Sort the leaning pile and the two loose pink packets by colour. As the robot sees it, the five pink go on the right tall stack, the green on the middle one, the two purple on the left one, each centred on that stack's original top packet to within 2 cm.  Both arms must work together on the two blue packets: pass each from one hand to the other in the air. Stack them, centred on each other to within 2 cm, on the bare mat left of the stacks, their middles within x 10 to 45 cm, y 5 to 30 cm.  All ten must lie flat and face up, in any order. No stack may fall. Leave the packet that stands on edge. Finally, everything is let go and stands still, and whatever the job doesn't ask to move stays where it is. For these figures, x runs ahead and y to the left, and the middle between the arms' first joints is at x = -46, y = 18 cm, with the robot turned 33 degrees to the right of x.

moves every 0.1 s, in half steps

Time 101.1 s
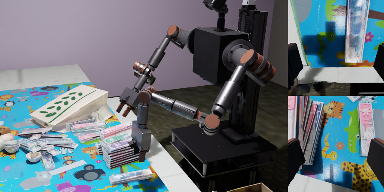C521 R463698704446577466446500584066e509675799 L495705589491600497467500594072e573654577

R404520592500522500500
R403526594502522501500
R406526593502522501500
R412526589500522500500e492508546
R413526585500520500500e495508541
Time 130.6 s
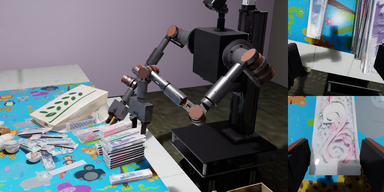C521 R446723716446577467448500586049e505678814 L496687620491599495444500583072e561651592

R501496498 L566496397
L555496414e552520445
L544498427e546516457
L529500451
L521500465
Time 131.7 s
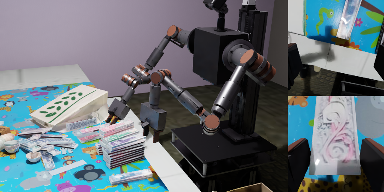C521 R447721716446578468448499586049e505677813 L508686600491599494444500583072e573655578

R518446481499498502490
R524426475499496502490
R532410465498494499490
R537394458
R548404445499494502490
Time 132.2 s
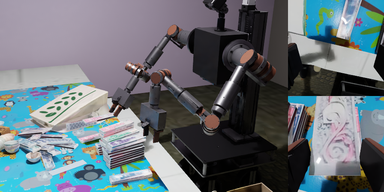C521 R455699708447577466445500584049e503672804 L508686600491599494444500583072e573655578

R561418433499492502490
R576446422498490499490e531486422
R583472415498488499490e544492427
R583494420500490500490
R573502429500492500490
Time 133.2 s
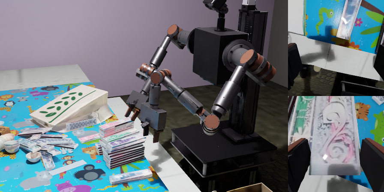C521 R479697683450577460437499577049e514670784 L508686600491599494444500583072e573655578

R500504500
hold
hold
hold
R500500500500500500514
R500500500500500500506
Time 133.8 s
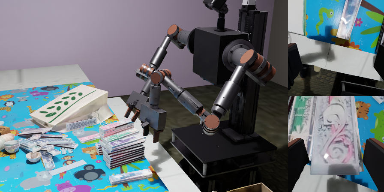C521 R479698684451577461437499578057e514670784 L508686600491599494444500583072e573655578

hold
hold
hold
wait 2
R505484504
R511470510
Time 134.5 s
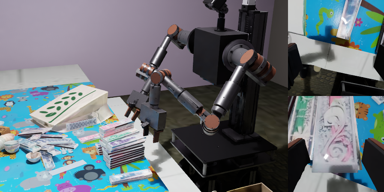C521 R480696684450577460437499578055e513670785 L508686600491599494444500583072e573655578

R486464533498500499511
R458464555498502499511
R424490568499506502500
R402516575499506502500
R398542580502506501500
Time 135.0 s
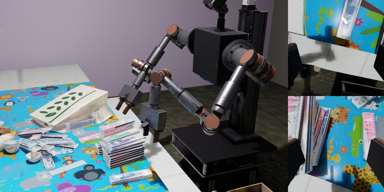C521 R463693700449577461440500580066e505671797 L508686600491599494444500583072e573655578

R401556576502506501500
R416566567501506498500
R423576563503506499500
R439568550
R451556541500504500500
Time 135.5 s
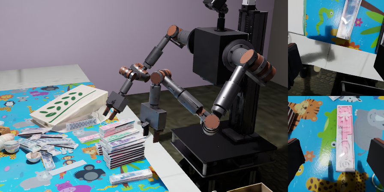C521 R443710715448577464443500582066e501675813 L508686600491599494444500583072e573655578

R468540529e508512520
R480526518e509510510
R490514509
R497504503
hold
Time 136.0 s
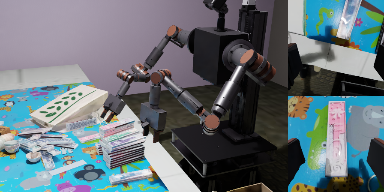C521 R440714718447577464444500583066e503677816 L508686600491599494444500583072e573655578

hold
R503514503
R507530505
R512558509502502501500
R517578513
R517580513
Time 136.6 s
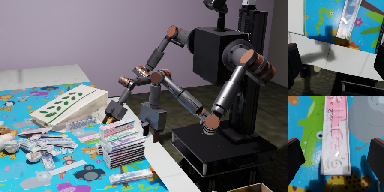C521 R442727720447577464444499583066e507680818 L508686600491599494444500583072e573655578

R511574510501502498500
R505550504
R504534501
R502516501500500500473
R502506501500500500473
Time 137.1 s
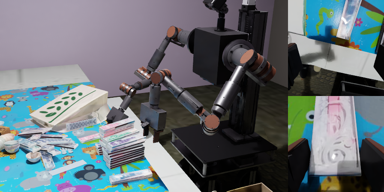C521 R443737721447577465445500583049e511682819 L508686600491599494444500583072e573655578

R500502500500500500490
R500500500500500500491
R500500500500500500491
R500486500
R501470498
R503452491
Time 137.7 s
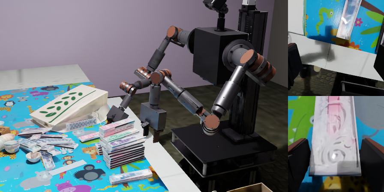C521 R443734721447577465444499583049e510682818 L508686600491599494444500583072e573655578

R506444489
R505456487
R504472489e506500485
R503484492e508504490
R503496497
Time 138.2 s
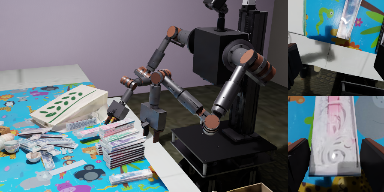C521 R445725718447577464444500583049e509681816 L508686600491599494444500583072e573655578

hold
hold
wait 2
R504484495
R508470490
R518440479
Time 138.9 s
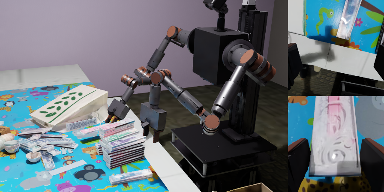C521 R446721717447578466445499583049e509680814 L508686600491599494444500583072e573655578

R528416472500498500490
R534394461
R538384456498496499490
R547388443
R556396435497496501490
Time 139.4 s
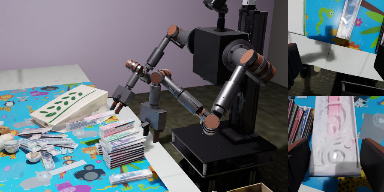C521 R457694706448578464443500582049e506674800 L508686600491599494444500583072e573655578

R574426421497494501490
R584458412499494502490e543482413
R586482412500494500490e551486421
R584496416498494499490
R554522445
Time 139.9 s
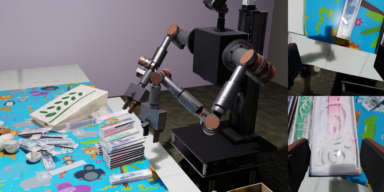C521 R477687685449577461439500579049e515669781 L508686600491599494444500583072e573655578

R529542473
R512540492
R505532498e491502512
R502518501e486498510
hold
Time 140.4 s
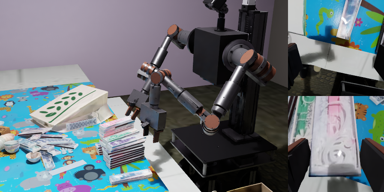C521 R480695683449577462439499579049e517670782 L508686600491599494444500583072e573655578

hold
hold
R500500500500498500514
R500500500500498500506
hold
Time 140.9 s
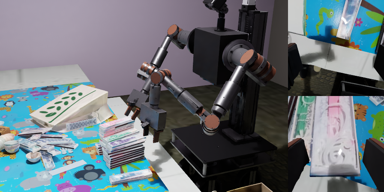C521 R479695683449577461439499579057e516670782 L508686600491599494444500583072e573655578

hold
hold
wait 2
R505486504
R512474509
R517454528
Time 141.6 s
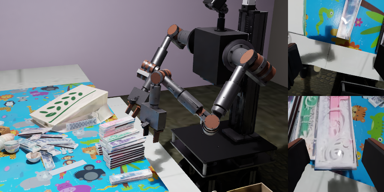C521 R480692684449577461439500579055e516670782 L508686600491599494444500583072e573655578

R521438546
R513442569500500500512
R507448584498500499512e463502542
R501462579e463502542
R498468563
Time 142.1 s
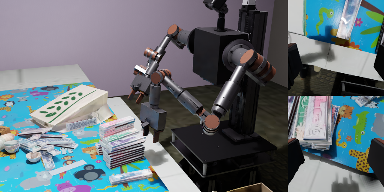C521 R484678702450577460438500579067e509670789 L508686600491599494444500583072e573655578

R501476543
R500486528
R500494513
hold
hold
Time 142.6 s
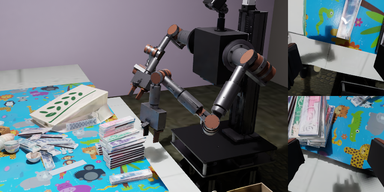C521 R484674708450577460438500579067e507670792 L508686600491599494444500583072e573655578

hold
hold
hold
hold
hold
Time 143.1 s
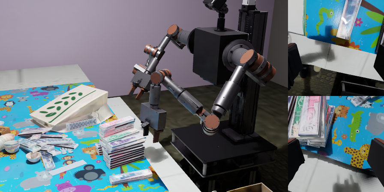C521 R484674708450577460438500579067e507670792 L508686600491599494444500583072e573655578

hold
hold
hold
hold
hold
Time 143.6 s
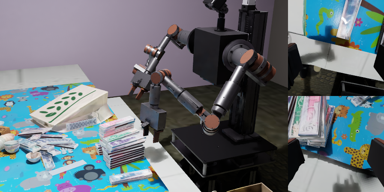C521 R484674708450577460438500579067e507670792 L508686600491599494444500583072e573655578

done
